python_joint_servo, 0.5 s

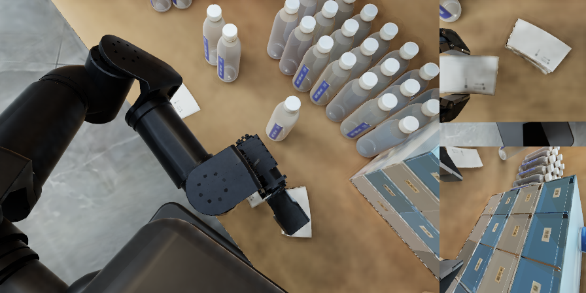R joints 53 -9 -41 -160 -20 52 32, 261 -333 205, 79 21 -58, 27 -96 2, 107. L joints -53 25 -100 -125 -43 84 -91, 278 34 77, 0 0 -100, -94 34 0, 60. Camera 158 32 806, 19 14 -97, 58 -81 0
right.servo_j([0.930, -0.157, -0.722, -2.799, -0.358, 0.910, 0.556])
right.gripper.move(0.107)
left.servo_j([-0.932, 0.437, -1.752, -2.178, -0.759, 1.460, -1.583])
left.gripper.move(0.060)

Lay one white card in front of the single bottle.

left.servo_j([-0.778, 0.613, -1.606, -2.101, -0.654, 1.192, -1.384])
left.gripper.move(0.056)
